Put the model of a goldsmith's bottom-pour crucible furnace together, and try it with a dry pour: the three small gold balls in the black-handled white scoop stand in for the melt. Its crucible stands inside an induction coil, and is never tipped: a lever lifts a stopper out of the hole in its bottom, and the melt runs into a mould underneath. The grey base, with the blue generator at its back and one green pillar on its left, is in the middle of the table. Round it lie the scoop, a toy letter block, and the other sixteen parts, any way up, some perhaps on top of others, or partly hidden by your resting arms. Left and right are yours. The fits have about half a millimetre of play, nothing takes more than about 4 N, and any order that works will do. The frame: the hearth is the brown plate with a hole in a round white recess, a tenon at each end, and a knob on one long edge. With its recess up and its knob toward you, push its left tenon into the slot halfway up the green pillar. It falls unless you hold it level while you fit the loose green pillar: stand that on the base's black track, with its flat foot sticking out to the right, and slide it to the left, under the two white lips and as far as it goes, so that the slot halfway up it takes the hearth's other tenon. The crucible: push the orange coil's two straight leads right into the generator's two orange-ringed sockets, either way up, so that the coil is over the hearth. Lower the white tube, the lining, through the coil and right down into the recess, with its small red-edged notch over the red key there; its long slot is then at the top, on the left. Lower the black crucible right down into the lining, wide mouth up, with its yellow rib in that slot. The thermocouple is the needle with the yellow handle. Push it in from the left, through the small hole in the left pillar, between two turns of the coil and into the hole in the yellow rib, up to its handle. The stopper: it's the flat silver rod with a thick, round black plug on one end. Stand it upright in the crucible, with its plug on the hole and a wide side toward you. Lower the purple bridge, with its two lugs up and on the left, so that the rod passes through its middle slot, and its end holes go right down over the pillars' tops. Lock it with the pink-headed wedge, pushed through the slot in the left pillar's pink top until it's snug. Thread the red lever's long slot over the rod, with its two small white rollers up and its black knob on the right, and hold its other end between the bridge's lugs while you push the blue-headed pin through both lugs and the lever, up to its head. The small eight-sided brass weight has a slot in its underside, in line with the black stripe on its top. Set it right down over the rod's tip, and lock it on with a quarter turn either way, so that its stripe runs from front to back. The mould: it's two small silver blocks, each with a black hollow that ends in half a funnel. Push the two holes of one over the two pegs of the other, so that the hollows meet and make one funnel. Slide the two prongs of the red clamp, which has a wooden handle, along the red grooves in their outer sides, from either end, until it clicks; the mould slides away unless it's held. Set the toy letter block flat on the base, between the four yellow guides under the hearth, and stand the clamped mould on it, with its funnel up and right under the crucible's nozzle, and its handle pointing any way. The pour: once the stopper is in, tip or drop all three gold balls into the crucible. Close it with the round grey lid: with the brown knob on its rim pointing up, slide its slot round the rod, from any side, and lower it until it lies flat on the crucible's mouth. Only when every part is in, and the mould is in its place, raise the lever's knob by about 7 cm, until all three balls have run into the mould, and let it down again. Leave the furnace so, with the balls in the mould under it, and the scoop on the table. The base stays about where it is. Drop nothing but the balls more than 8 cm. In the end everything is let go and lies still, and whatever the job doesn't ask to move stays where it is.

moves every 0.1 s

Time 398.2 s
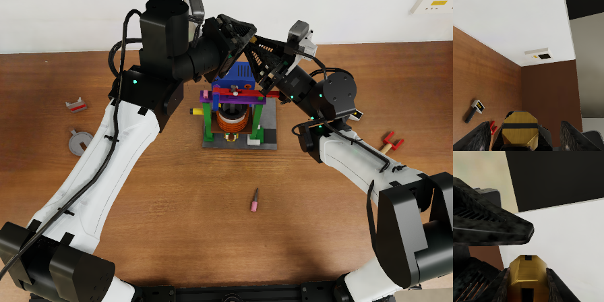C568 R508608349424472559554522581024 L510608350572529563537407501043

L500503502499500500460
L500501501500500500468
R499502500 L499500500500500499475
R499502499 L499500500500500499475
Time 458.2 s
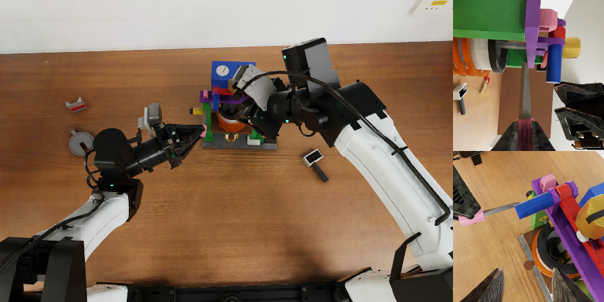C568 R506633324437571532546500589034 L487643320587505549501400508012

L501487509503502499490
L501488506502502499490
L501488503503502499490
L502488503503502499490
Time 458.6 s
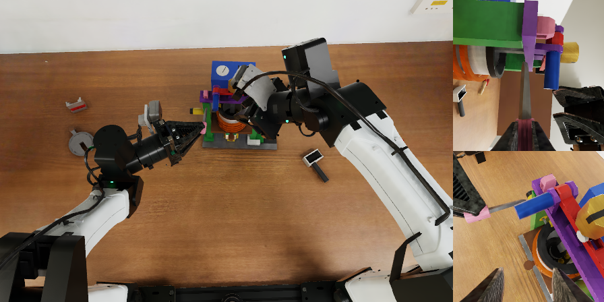C568 R506633324437571532546500589034 L487643321587505549501400508012

L502489503502502499490
L501489503502502499490
L501490502
L501495500
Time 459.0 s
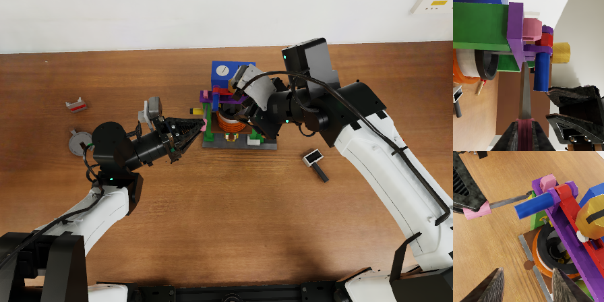C568 R506633324437571532546500589034 L487641322588503548500400506012

L501497500
hold
hold
hold
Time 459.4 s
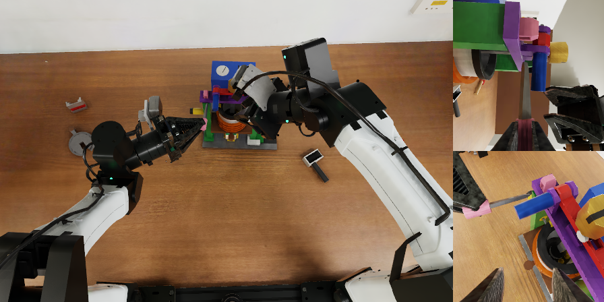C568 R506633324437571532546500589034 L488640322588503548500400506012

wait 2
L501500501
L501500503500499500490
L502500506500498500490
L502501509500497500490
L501503509499496501490
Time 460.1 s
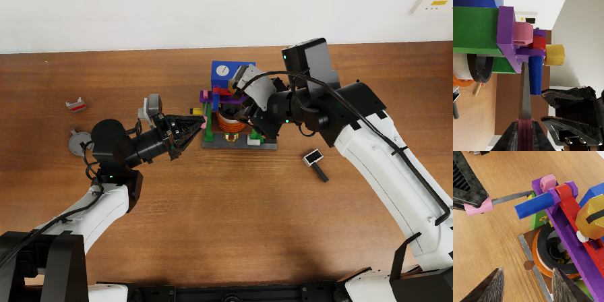C568 R506633324437571532546500589034 L488640323588503548500400506012

L501504508499496501490
L501504508500496501490
L501503507501497501490
L501503505
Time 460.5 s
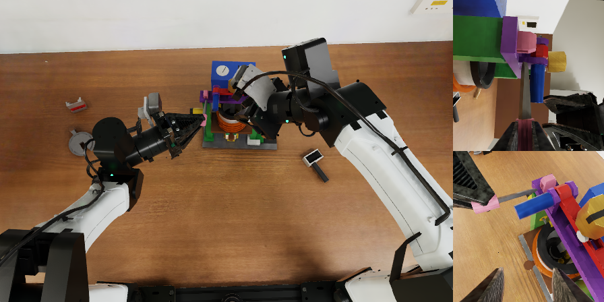C568 R506633324437571532546500589034 L487640324587503550500400507012

L502503504
L502502503
L502503503
L502503503
L501502503
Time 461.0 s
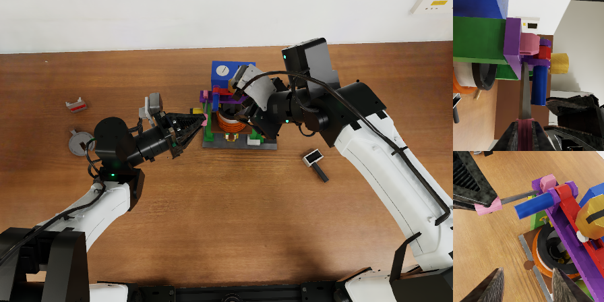C568 R506633324437571532546500589034 L488641325586504550500400507012

L500501502
hold
hold
hold
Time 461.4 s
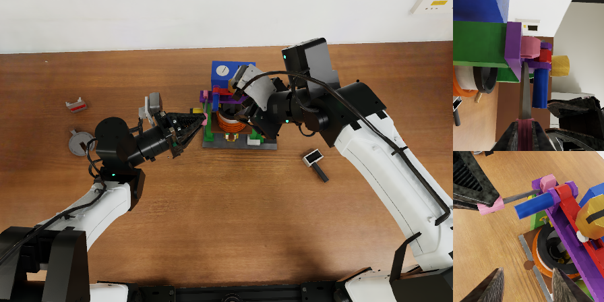C568 R506633324437571532546500589034 L488641325586504551501400506012

hold
L500499501
L499499502500499500490
hold
hold
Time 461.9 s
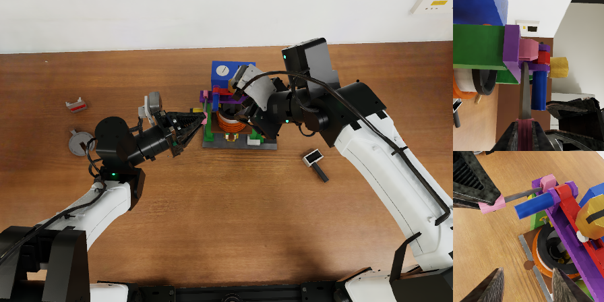C568 R506633324437571532546500589034 L488641326585504552501400506012

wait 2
L500500502
L500500504
L500500506
L500501507
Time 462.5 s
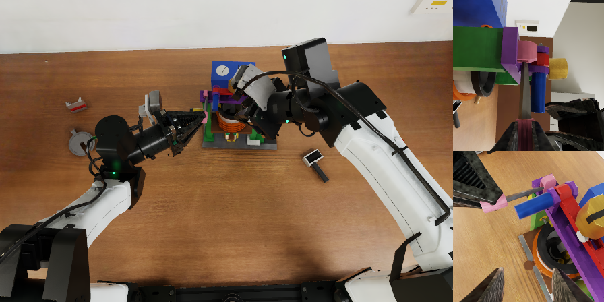C568 R506633324437571532546500589034 L488640326586504551501400506012

L500501507
L499500507
L498500507499496500490
L497500505499496500490
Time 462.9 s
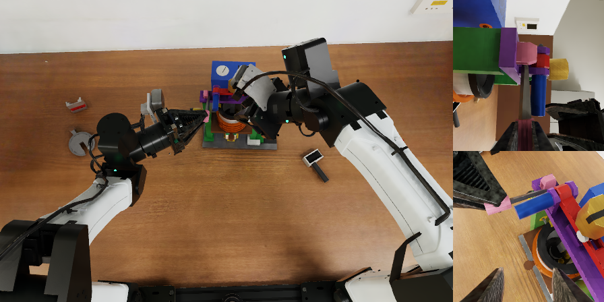C568 R506633324437571532546500589034 L489640327586504550501400505012

L496501504499497500490
L496501504499497500490
L496501503
L497501503
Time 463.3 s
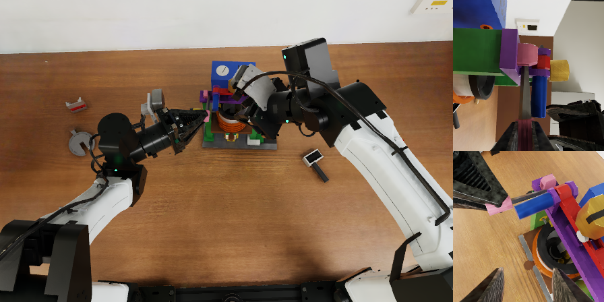C568 R506633324437571532546500589034 L489640327586504551501400506012

L497500502
L498500502
L498500502
L498500502
L498499502
L498500502
L498499501
L498499501
L498500501
L498500501
L498499501
L497500499
L495499496
L495500495500498499490
L494500492
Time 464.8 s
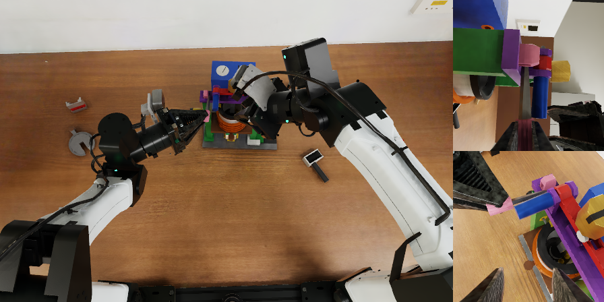C568 R506633324437571532546500589034 L489641327586504551501400507012

L492500490500497500490
L492500489500497500490
L493501492
L498502492
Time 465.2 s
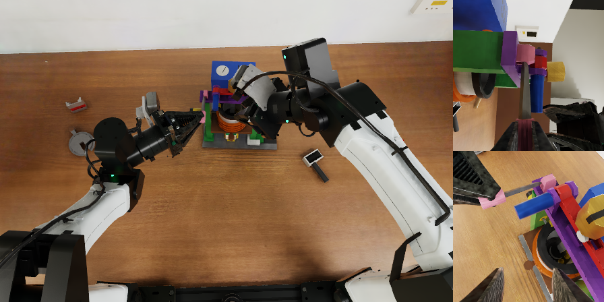C568 R506633324437571532546500589034 L487640326584504555501400506012

L500503492
L500503492
L500503492
L500503492
L502502492
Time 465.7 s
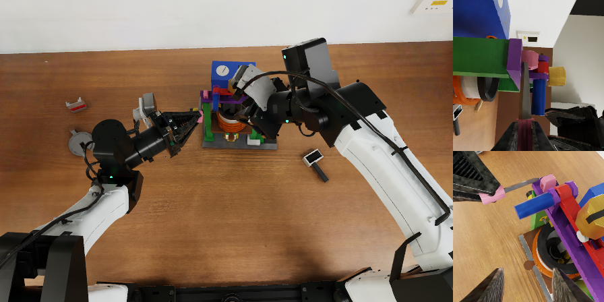C568 R506633324437571532546500589034 L485641327582504558501400507012

L506500491500505500490
L507499491500505500490
L506499493500505500490
L505501494500504500490
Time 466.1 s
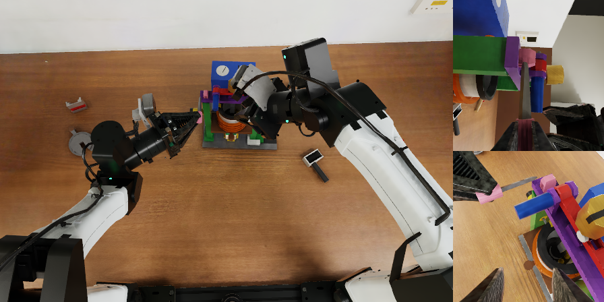C568 R506633324437571532546500589034 L485640326582504557500400506012

L504502495500504500490
L503502496
L502501498
hold
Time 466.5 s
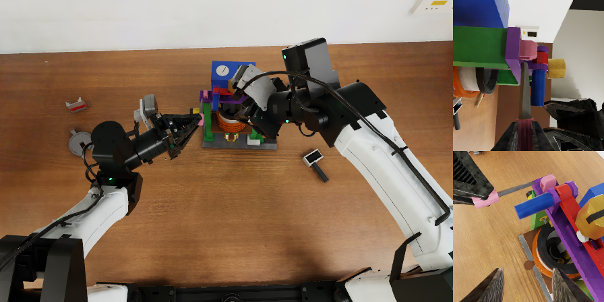C568 R506633324437571532546500589034 L486640325584504555500400506012

hold
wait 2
L503501502
L506501503500501500490
L506501504
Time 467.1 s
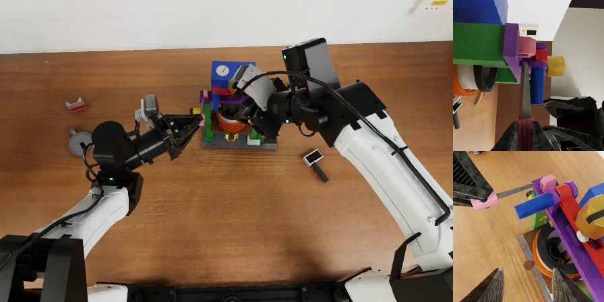C568 R506633324437571532546500589034 L486640324584504554500400506012

L505502506
L505501508499501500490
L504500508
L504498508
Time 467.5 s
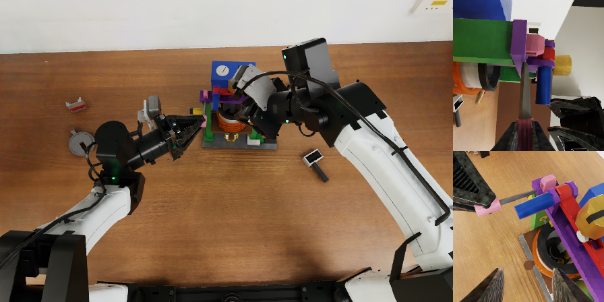C568 R506633324437571532546500589034 L487642324585504553501400507012

L503496508
L503495508
L502495507
L502496507
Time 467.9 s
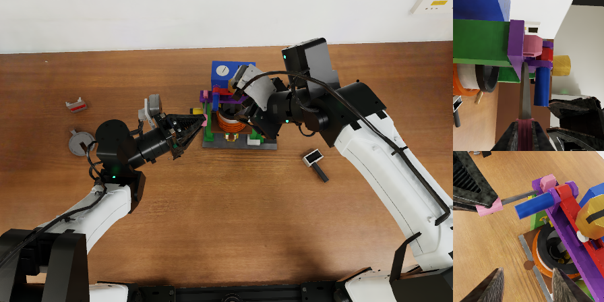C568 R506633324437571532546500589034 L488641325585504553501400507012

L501497506
L501499504
L500500502
hold
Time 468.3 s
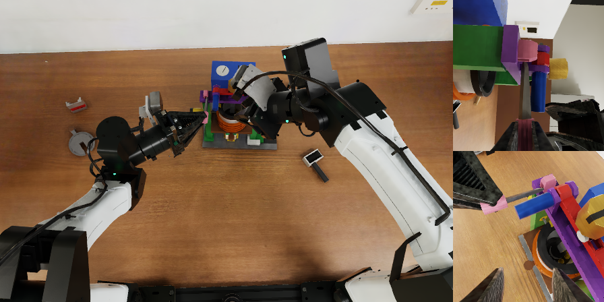C568 R506633324437571532546500589034 L488640326585504552501400506012

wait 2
L497501501
L495501501500498499490
L495501501
L495500500
L496502500
L497502499
L497502499
L496502500
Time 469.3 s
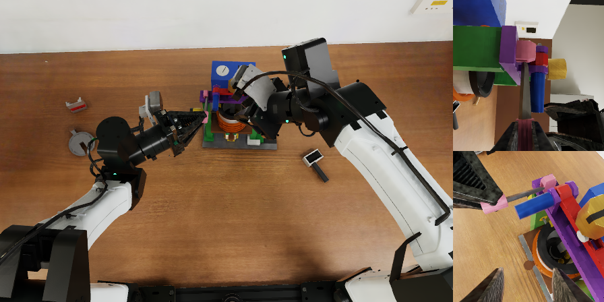C568 R506633324437571532546500589034 L488640326585503552500400506012

L497502499
L497503499
L498503499
L498504499
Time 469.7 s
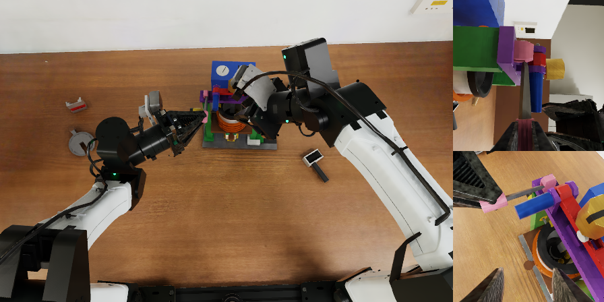C568 R506633324437571532546500589034 L488640326585503553500400506012

L498504499
L499503499
hold
hold
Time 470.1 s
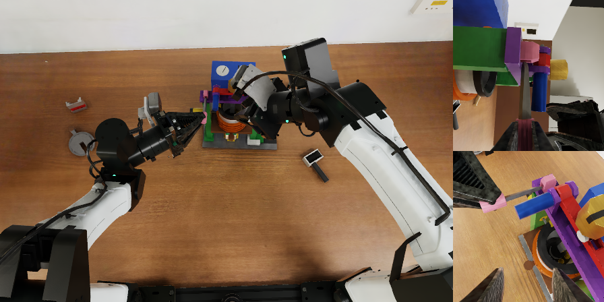C568 R506633324437571532546500589034 L487641326585503553500400506012

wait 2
L500500502
L500499504
L500499506
L500499508
L500499507
L500498507
L500498506
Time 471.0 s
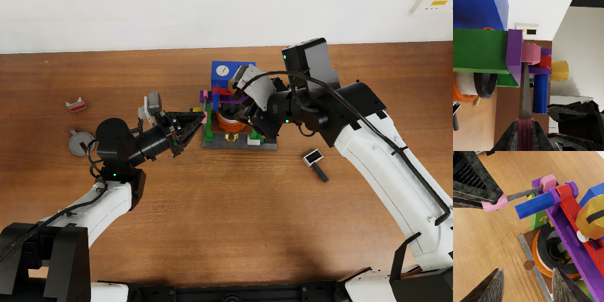C568 R506633324437571532546500589034 L487641326585503553500400506012

L500498506
L500498506
L500498506
L500498506
L500498506
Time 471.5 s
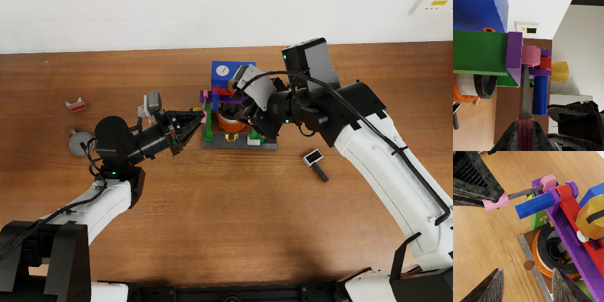C568 R506633324437571532546500589034 L487641327585503552500400506012

L500498505
L500498504
L500498504
L499498505
L499498505
L499498504
L499498504
L499498504
L499498504
L499498504
L499498504
L499498504
L499498504
L499498504
L499498504
L499499504
L499499504
L499498504
L499498504
L499498504
L500498502
L501498499
L502498497
L503498494
L504498491
L503498491
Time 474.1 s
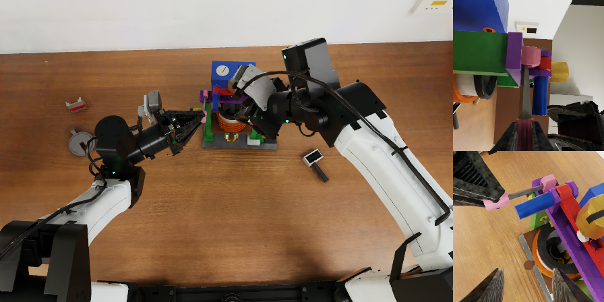C568 R506633324437571532546500589034 L487641327585503553500400507012

L504499489500499500490
L504498486
L504499486
L503499487
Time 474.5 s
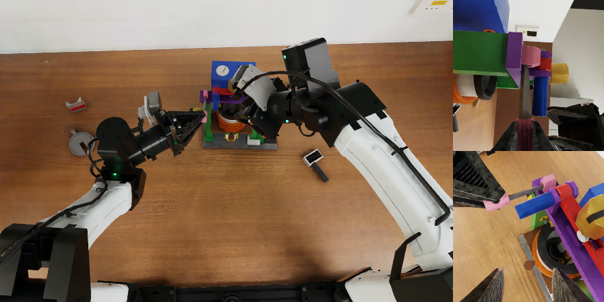C568 R506633324437571532546500589034 L487641327584504554500400507012

L503499487
L503499487
L503499487
L503499487
L503499489
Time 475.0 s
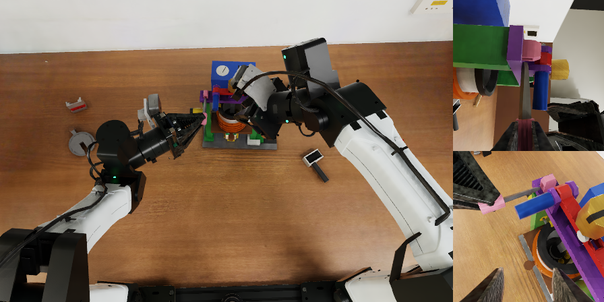C568 R506633324437571532546500589034 L488641325584504554500400507012

L503499492
L502498495
L502497497
L501497498
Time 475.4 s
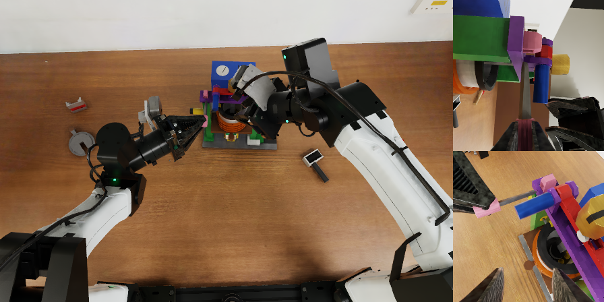C568 R506633324437571532546500589034 L488641324584504554500400507012

L501499499
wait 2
L499500501
L499499503
L498499505
L497499507
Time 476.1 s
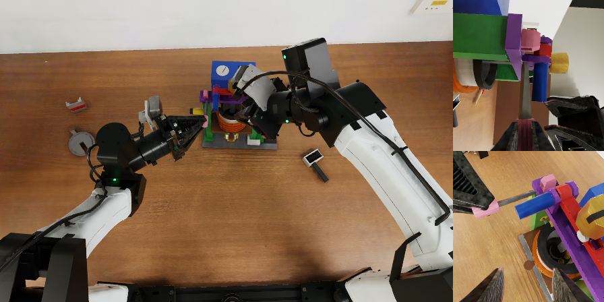C568 R506633324437571532546500589034 L488641324584503554500400507012

L497499508
L498499508
L498499508
L498499508
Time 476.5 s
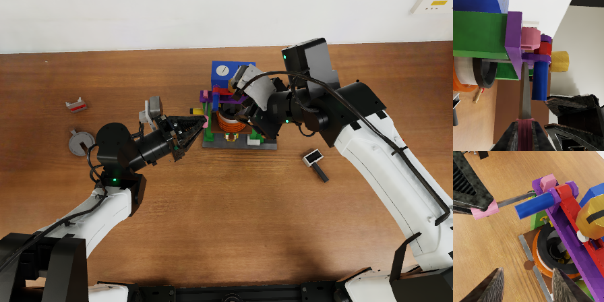C568 R506633324437571532546500589034 L488641324585503553500400507012

L498499508
L498499507
L498500505
L498500503
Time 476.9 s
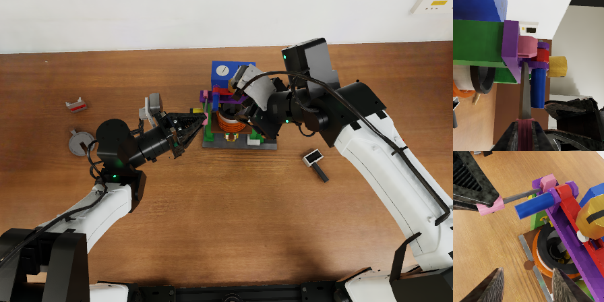C568 R506633324437571532546500589034 L488640325585503553500400507012

hold
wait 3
L500500502
L500500505
L500501506
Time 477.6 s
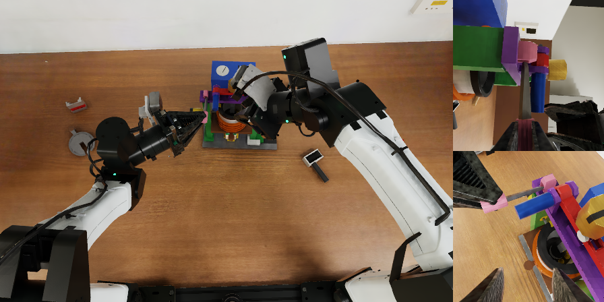C568 R506633324437571532546500589034 L488640326585503552500400507012

L500501507
L499500506
L498500506
L498499505
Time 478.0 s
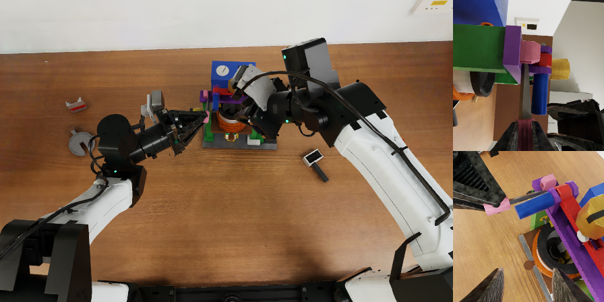C568 R506633324437571532546500589034 L489641326586503550500400507012

L498499504
L498499504
L498499504
L498499504
L498499504
L498499504
L498500504
L498500504
L498500503
L498500503
